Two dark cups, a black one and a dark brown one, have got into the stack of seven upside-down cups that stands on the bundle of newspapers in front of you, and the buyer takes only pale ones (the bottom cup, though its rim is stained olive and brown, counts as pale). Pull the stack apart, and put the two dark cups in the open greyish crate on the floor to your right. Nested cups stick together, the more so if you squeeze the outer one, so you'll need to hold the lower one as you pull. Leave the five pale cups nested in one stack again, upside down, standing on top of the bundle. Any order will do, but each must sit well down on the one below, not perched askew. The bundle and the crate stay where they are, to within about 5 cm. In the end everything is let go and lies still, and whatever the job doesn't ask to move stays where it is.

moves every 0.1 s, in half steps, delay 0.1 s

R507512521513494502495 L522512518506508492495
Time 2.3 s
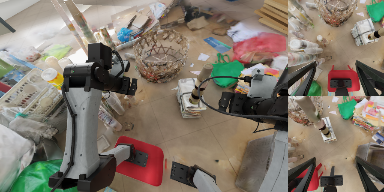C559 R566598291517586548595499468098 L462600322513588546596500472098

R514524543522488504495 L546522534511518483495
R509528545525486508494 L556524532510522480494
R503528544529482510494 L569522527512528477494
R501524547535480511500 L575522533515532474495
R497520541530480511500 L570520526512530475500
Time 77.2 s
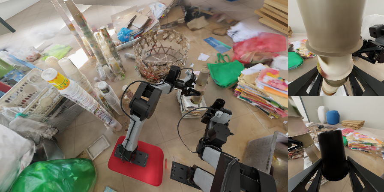C559 R576647307548519586587500451057 L562645335591510460462485409056

L511454505534502490500
L509452504531502486500
L507450504524502487500
L504452502518502491500
L504452502515502492500
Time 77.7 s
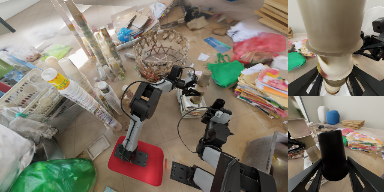C559 R576647307548519586587500451057 L563647335591514461462492408056

L504450502514502489500
L504454502513502491500
L503468499507502495500
L501488498
hold
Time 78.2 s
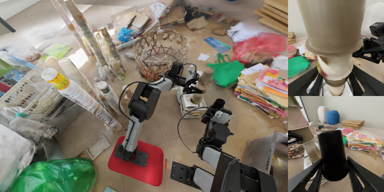C559 R576647307548519586587500451057 L564640336591513462461501408056

L498506499
L498506499
L499506497
L498506499
L498506499
L498504499
L498504499
L498504499
L500504500
L500506500
L500506500
L500506500
L500506500
L500506500
L500506500
L499510502
L496514503
L496520503
L498526504
L499530502
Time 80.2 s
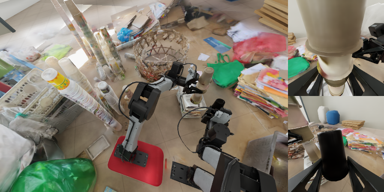C559 R576647307548519586587500451057 L564639336591513461460502408056

L497538501
L497542501494500504500
L496542500494500504500
L496544498494500504500
L496544498494498504500
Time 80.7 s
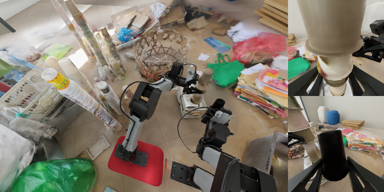C559 R576647307548519586587500451057 L564641336591512461460503408056

L495544497493498505500
L495548497490498506500
L496548498492500507500
L496546498492500507500
L496546498493498505500
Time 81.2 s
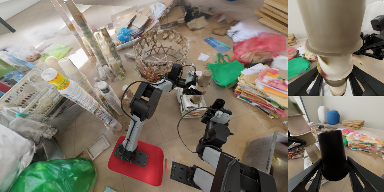C559 R576647307548519586587500451057 L564645336591512461460503408056

L498538499
L496540498494498504500
L497546496490498506500
L497550496490498506500
L497548496492500507500
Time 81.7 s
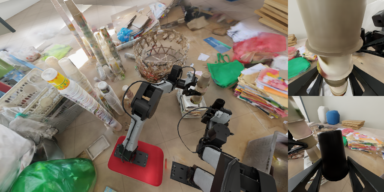C559 R576647307548519586587500451057 L564647336591512461460505408056

L496548496492500507500
L497544496493500505500
L499538497
L499538497
L497540496496498504500
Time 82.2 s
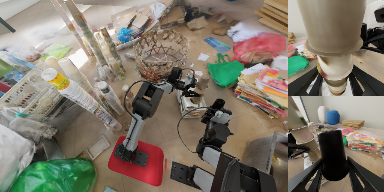C559 R576647307548519586587500451057 L564651336591512461460503408056

L498542495496498504500
L498544495493498505500
L498548495493500505500
L498548495492500507500
L498546495493500505500
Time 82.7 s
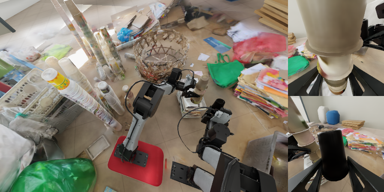C559 R576647307548519586587500451057 L564654336591512461460503408056

L498542495496498504500
L498544495496498504500
L498544495492498507500
L498542495492498507500
L498542495492498507500
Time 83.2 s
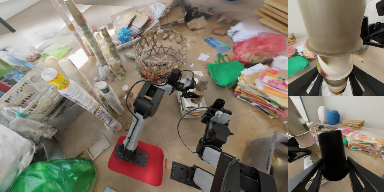C559 R576647307548519586587500451057 L564655336591511460460505409056

L498542495492498507500
L498542495492498507500
L500500500500500500500
L500500500
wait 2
R517502475491502505500 L500504500
R532504449484502510500 L500506500
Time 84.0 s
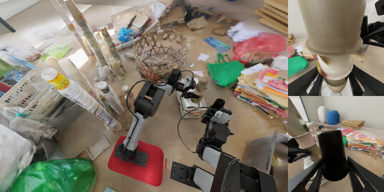C559 R576649306548521585587500451057 L564655336591511460459505409056

R544486435487502509500 L500510500
R526472461 L500510500
R525474468496492504500 L500514500
R530482457489492508500 L500516500
R544468448490494506500 L500520500
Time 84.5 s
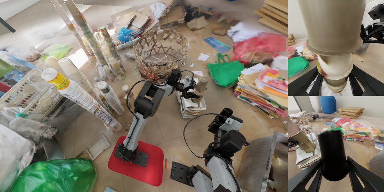C559 R583654292549540578584502446057 L564655336591511460459506409056

R532452476500490496500 L500520500
R532456476497488496500 L500520500
R537468462490490502500 L499518502
R548466448487492503500 L499518502
R537458471495490493500 L499518502
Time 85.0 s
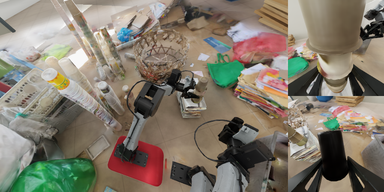C559 R591655280545554571583506444057 L564655336591510459458506409056

R537464471492488494500 L499512502
R538476459488490501500 L500508500
R553476443483494503500 L499504502
R542470465491492496500 L500502500
R543470463489490495500 L500500500
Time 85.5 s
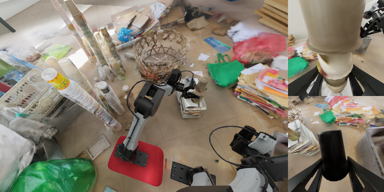C559 R598654269540565565582506443057 L564655336591510459458506409056

R545478451487492500500 L499500502
R558480437481494502500 L500498500
R547476459487492494500
R548478457487492496500 L500496500499498502532
R547482445482494500500 L500496500499498502532
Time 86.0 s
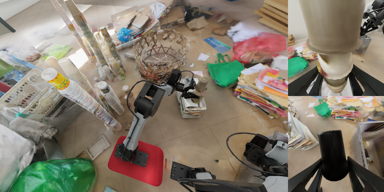C559 R605654258534574558582507444057 L564656336591510459459505409064

R559486431479496503500 L501488503500500500516
R548484448483496498500 L503478504
R547488445481496497500 L503474504
R549490437479498503500 L503472504506500496500
R559492422475500505500 L503474504506500496500
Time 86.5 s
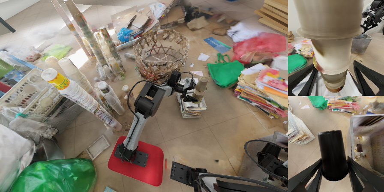C559 R613653248528582551583507444057 L564659335591512460459501409087

R546490443479500501500 L503472504507500495500
R545492440479498501500 L504472504507500495500
R546492434479500507500 L503474504506500496500
R556494418476500508500 L503474504504500496500
R542496438480500504500 L503476504504500496500
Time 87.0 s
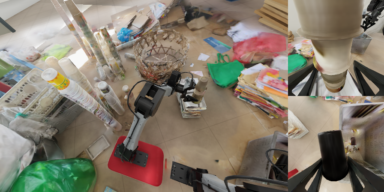C559 R622654235521589540582506443057 L564658336591512460459502409087

R542494438478500505500 L495480506
R545494431476500508500 L488488507
R555496416473502509500 L482494509
R539498435479502507500 L483498507
R536508435476500508500 L471496513501498498500
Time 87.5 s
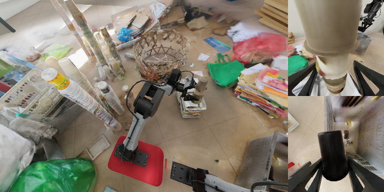C559 R631655223516595527581504442057 L564656336591512460459503409087

R540516433472500511500 L459492520500494500500
R544524424471502514500 L450492524498490499500
R536544431473502514500 L443498521497488501500
R530558439477502511500 L440510513491488505500
R524566447479502510500 L441514511488488505500
